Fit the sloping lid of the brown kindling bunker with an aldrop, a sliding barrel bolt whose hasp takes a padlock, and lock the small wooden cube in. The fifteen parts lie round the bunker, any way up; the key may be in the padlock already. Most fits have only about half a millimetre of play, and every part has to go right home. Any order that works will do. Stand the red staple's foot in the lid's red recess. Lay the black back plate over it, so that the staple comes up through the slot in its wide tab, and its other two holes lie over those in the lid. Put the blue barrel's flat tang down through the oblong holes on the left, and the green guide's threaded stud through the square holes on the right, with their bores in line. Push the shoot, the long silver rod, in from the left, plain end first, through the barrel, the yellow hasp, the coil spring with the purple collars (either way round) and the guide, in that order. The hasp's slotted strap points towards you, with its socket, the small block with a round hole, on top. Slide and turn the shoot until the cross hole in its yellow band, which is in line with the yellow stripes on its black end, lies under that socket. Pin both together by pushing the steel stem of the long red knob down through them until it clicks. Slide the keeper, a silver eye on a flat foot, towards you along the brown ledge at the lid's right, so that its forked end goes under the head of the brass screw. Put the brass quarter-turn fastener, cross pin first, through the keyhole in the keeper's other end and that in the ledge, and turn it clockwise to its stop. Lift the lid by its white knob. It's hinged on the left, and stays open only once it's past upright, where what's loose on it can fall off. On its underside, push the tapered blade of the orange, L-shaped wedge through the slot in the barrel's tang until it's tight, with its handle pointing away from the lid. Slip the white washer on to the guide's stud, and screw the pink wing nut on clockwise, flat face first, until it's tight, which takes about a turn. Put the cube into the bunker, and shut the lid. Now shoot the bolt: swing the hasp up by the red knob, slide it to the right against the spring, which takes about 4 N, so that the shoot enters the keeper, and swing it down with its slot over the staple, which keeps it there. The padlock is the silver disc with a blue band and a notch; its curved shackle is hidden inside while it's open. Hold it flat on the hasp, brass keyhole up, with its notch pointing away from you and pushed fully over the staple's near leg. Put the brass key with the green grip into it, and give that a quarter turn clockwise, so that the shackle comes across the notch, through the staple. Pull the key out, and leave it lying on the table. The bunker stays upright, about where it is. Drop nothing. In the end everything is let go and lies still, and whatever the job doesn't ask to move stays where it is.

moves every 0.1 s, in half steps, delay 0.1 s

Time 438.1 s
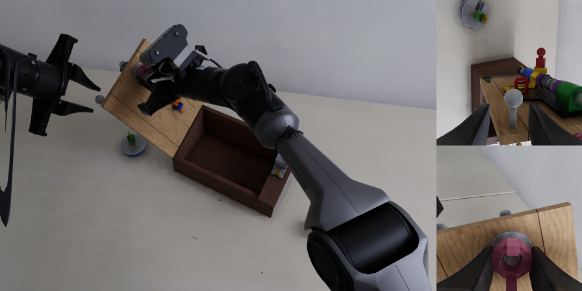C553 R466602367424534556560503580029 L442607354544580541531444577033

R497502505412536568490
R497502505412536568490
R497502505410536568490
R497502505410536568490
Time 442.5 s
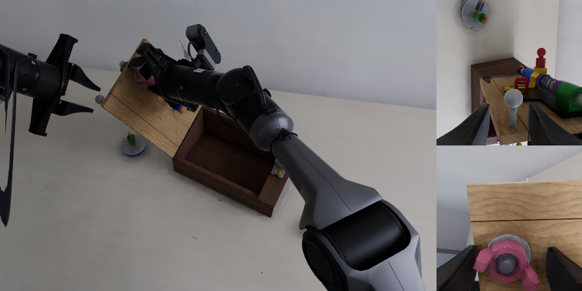C553 R464604368423531556550583523055 L442607354544580541531444577033

R503492497604460421500
R503492497593464429500
R503490497581470440500
R501490496562476454500
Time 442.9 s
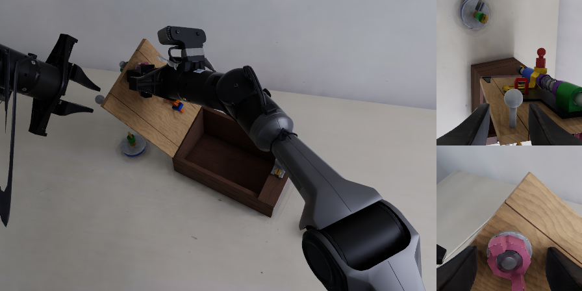C553 R464604368424532556565536567055 L442607354544580541531444577033

R501488496546482466500
R501488496526490480500
R502488498514494491500
R502488498509496494500
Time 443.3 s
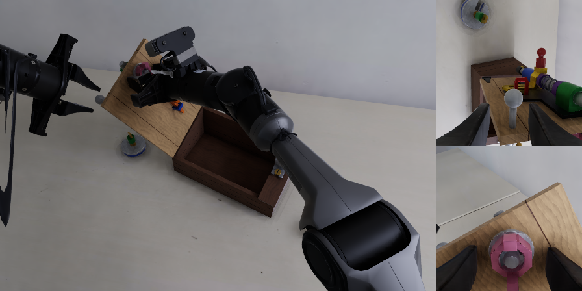C553 R464605368424532556563516576055 L442607354544580541531444577033

R502488498505498497500
R502488498
R502486498
R502488498
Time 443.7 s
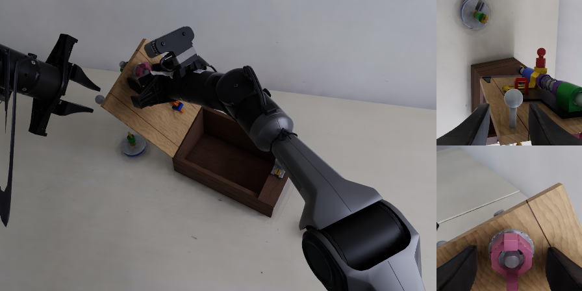C553 R464605368424532556563514577055 L442607354544580541531444577033

R502488498
R500490498
R500494498
hold
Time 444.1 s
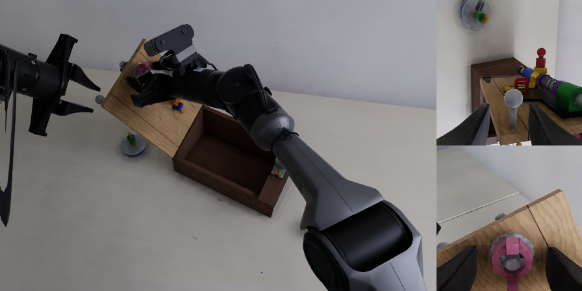C553 R464603367424532556563513577055 L442607354544580541531444577033

hold
hold
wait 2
R502498502502498498500
R506498501503496495500
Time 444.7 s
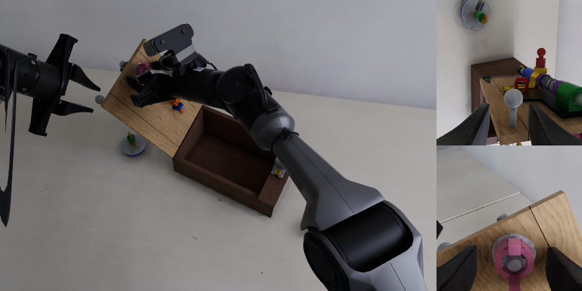C553 R464603367423532556562513578055 L442607354544580541531444577033

R506498501503496495500
R507502505
R508502507500500498460
R508504507500502498460
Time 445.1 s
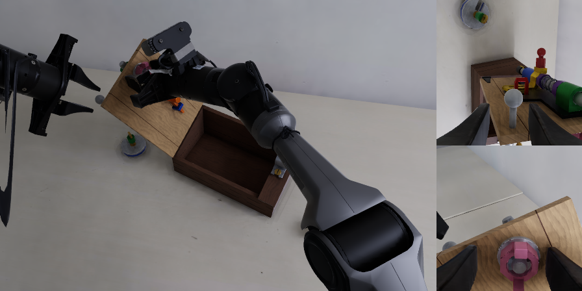C553 R464601366422532554560510580041 L442607354544580541531444577033

R508508507498502498460
R503510503496502501473
R500508502498500500473
R500508500498500500473
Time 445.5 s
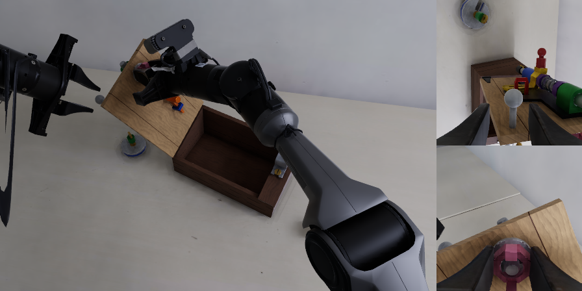C553 R465601367423532555561509579028 L442607354544580541531444577033

R498508500
R498508500
R498508500
R500508500
R500506500
R500506500
R500506500
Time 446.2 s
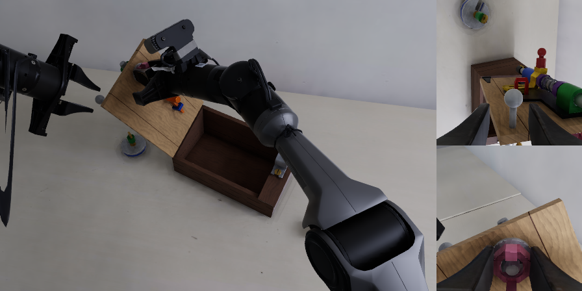C553 R465601367423532555561510579028 L442607354544580541531444577033

R500506500
R500506500
R500506500
R500506502
R500504502
R500504500
R500504500
R500504502
R500504502
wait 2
R496504499490506508490
R493504497481510516490
R496504499456520534490
R498504500436526546490
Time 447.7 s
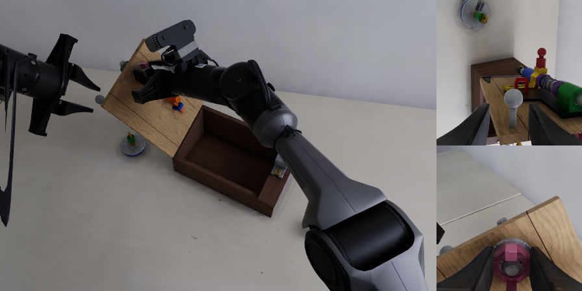C553 R465602367423531556563521575028 L442607354544580541531444577033

R498502500422532558490
R498502498417534561490
R498502498413534564490
R495500497412534566490
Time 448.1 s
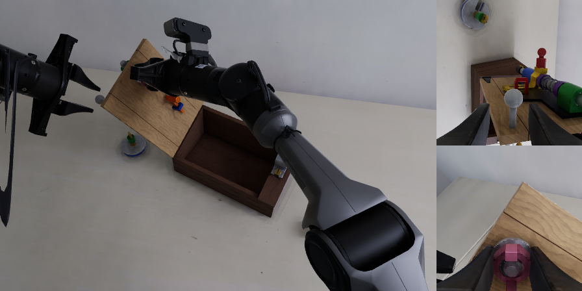C553 R465602368424532556560568543028 L442607354544580541531444577033

R495500497412534566490
R493500495414532565490
R493498495414532565490
R493496495416532565490
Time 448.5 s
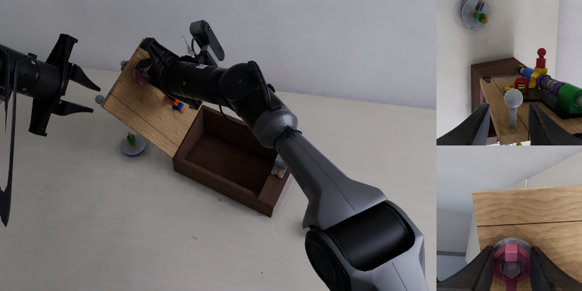C553 R466602368424532557534594492028 L442607354544580541531444577033

R491496494415532563490
R491494494417532563490
R491492494426528557490
R491492494432526553490
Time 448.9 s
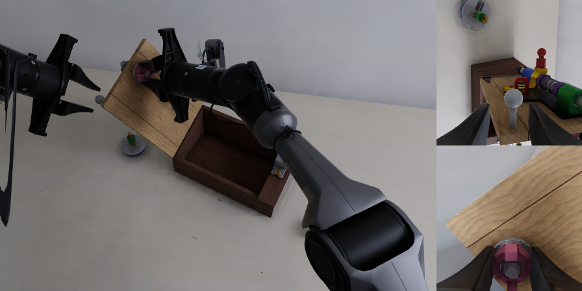C553 R466603368425533557503588452028 L442607354544580541531444577033

R491490496446520544490
R491490496453516539490
R491488496466512532490
R491488496471510527490
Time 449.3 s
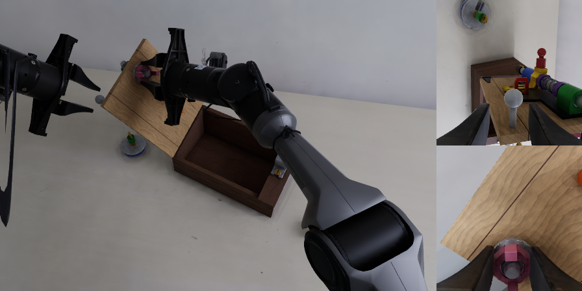C553 R465603368425534557490579439028 L442607354544580541531444577033

R491488496476508523490
R491488496476508523490
R491488496476508523490
R491488496476508523490
